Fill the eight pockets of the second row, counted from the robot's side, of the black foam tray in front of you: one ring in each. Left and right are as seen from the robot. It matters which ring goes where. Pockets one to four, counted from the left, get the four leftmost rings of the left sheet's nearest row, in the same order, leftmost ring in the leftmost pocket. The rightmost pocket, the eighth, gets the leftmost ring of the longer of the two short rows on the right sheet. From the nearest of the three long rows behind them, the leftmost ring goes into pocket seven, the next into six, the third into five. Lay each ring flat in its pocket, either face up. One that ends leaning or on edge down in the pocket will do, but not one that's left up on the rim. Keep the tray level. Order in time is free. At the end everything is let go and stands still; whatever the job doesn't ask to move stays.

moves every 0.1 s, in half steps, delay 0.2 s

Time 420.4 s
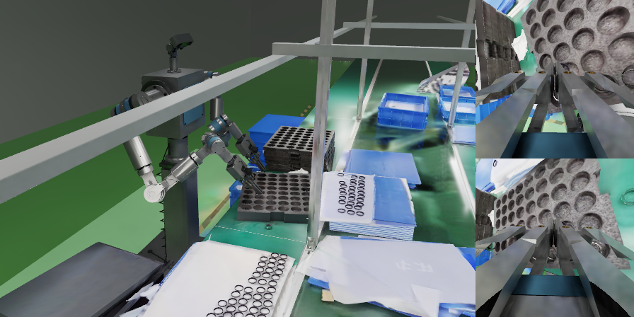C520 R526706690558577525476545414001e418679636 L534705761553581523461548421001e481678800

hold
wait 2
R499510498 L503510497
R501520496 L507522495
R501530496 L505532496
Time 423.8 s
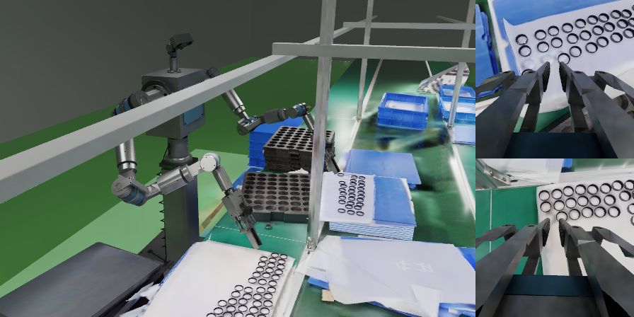C520 R520714589547585476454500411017e407666599 L627700737546581464440499420017e523653808

R504502499
hold
hold
hold
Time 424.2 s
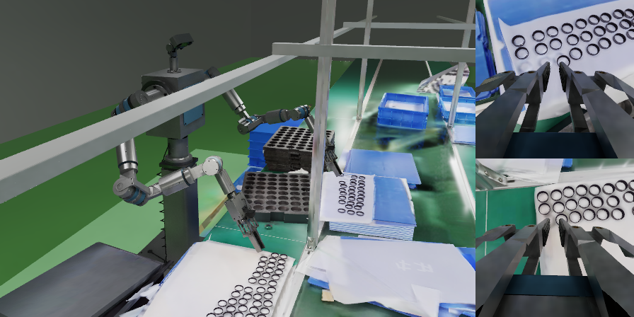C520 R522716588547585476454501411017e408666599 L628701735546581464440499420017e524651806

hold
R507506495 L506508494
R511514490 L514514484
R515518488 L518516479
R519518487 L520516478
R516516490 L517514481
R512512493 L515510482
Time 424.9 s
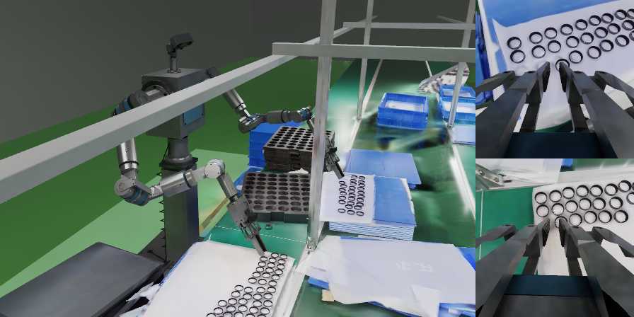C520 R525720585547585476454500411017e409667600 L632705731546581464440499420017e525648804

R509508495 L510506488
R505504496 L506504494e506494506
R504502499500500500483 L501502497499500498483e506498511
R502502499500500500483 L502500499499500498483
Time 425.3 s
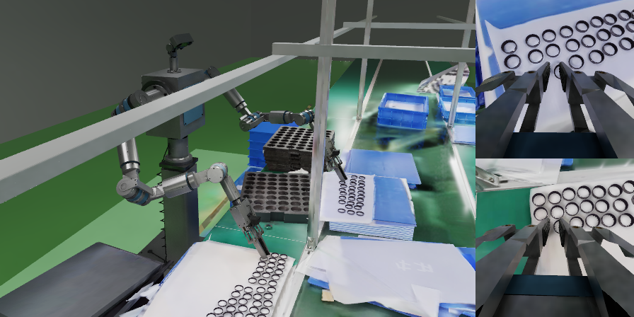C520 R526721584547585476454501411017e410667600 L633706728546581464439499420017e526645802

R500500500500500500492 L500502500500500500493
hold
R489476506 L490476508
R477452513 L480452516
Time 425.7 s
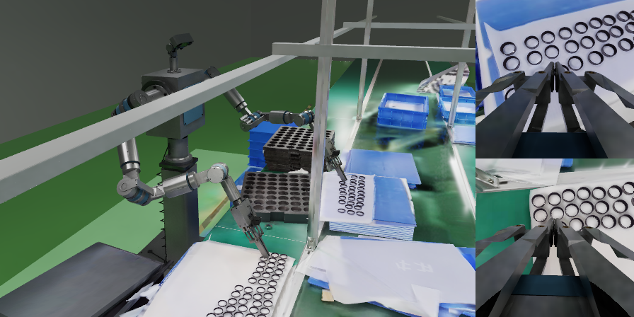C520 R527721584547585476454500411001e410666600 L634706727547580464439500421001e527646803

R460442519 L465444527
R448440525 L454444538
R467468514 L471472525
R492492501 L492496507
